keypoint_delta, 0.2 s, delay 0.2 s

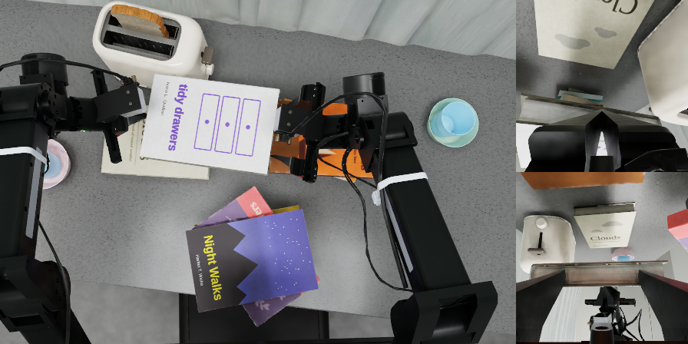R 55 747 146, -74 67 10, -15 -2 -99, 83. L -206 770 183, 63 76 15, -24 0 97, 0. Camera 961, 2 99 10, 100 -2 0

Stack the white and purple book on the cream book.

R375528516461471481500483470 L441521489531471501531469501
